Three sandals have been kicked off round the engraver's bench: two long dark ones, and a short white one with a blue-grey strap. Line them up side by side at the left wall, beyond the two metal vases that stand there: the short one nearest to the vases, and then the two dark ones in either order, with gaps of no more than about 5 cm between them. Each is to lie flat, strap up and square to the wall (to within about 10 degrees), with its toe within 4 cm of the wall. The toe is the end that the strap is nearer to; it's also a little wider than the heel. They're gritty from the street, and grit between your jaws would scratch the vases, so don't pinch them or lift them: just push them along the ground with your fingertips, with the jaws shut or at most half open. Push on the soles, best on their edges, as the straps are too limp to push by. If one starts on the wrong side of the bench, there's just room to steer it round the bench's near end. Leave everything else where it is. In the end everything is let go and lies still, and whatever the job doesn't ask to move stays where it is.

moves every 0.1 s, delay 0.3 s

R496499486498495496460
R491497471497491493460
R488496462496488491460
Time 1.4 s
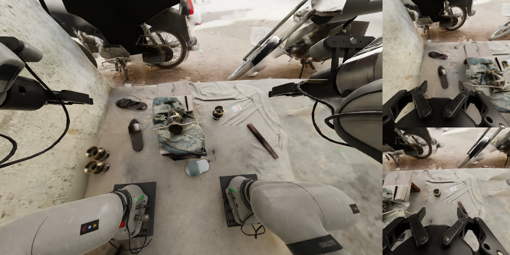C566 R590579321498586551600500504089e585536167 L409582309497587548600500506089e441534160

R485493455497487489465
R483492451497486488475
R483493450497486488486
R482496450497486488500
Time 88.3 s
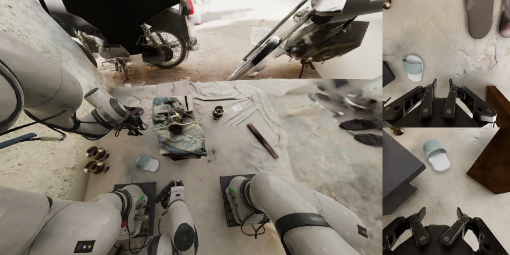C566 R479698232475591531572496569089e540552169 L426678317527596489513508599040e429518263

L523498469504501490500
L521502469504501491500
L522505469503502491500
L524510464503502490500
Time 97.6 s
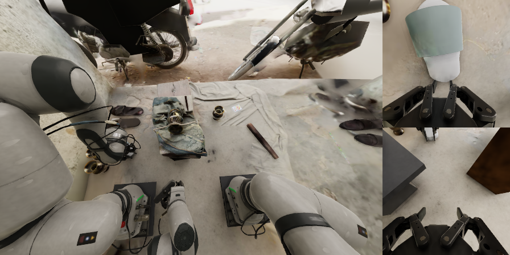C566 R479698232475591531572496569089e540552169 L402714285520597490561496579040e423542289

L494500502
L494500502
L494500502
L494500502
L494500502
L495500501
L496500501
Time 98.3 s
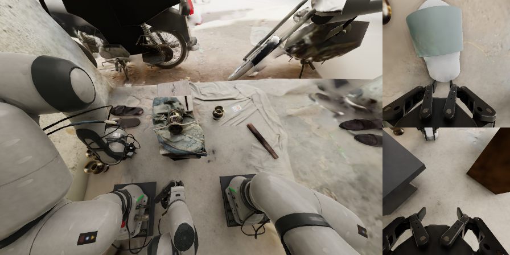C566 R479698232475591531572496569089e540552169 L401714285520597490561496579040e422543289

hold
hold
hold
hold
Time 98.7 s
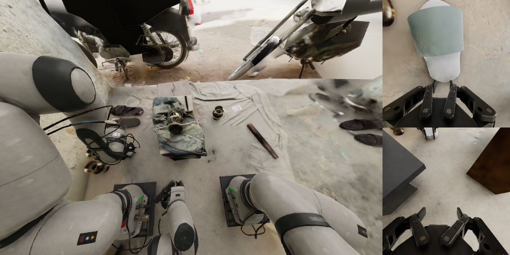C566 R479698232475591531572496569089e540552169 L400714286519598490560496580040e422543289

L495500509500499501500
L491501519500497501500
L486501530500492502500
L484502537500487502500
L484502539500483501500
L486503538500480500500
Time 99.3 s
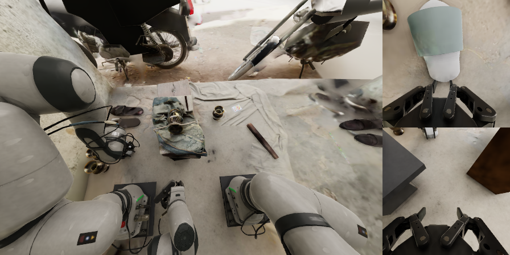C566 R479698232475591531572496569089e540552169 L398714289518598491557497582040e422543289

L487503535499479499500
L487503533499479499500
L487503532498479499500
L487504531498479499500
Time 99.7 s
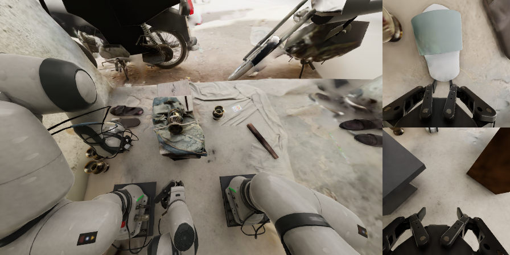C566 R479698232475591531572496569089e540552169 L392714300516599495541498591040e422544290

L487504529498479498500
L486504528498479498500
L484504526498479498500
L484504523498480498500
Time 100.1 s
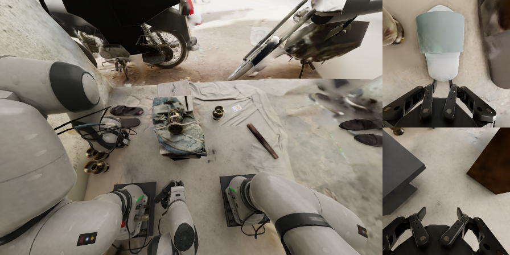C566 R479698232475591531572496569089e540552169 L386714310515599499519498598040e421547291

L489503517498486498500
L491503513498488498500
L493503511498490497500
L494503510498491497500
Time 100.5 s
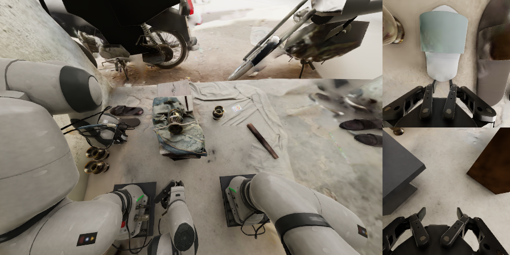C566 R479698232475591531572496569089e540552169 L379714318515599502496499600040e421549292

L494503508499492497500
L496503506499494498500
L497502505499494497500
L497502505499494497500
